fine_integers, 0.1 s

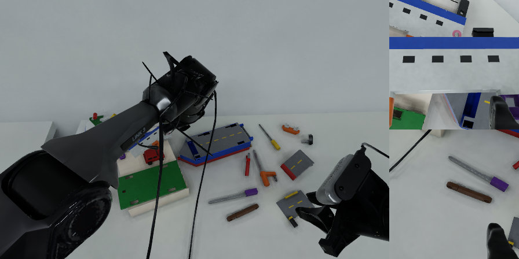R 227 -156 180, 50 45 -74, 70 -71 4, 30. L 469 67 160, 47 14 -87, 60 -77 21, 18. Camera 37 36 585, 68 1 -73, -1 -100 -3
22726,-15572,18028,-25211,-10580,-9901,3009,46927,6745,15976,28112,10494,7914,1759

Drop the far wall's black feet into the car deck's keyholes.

22690,-12064,18394,-23455,-12786,-9947,2955,44574,5544,17094,26815,11342,5503,0
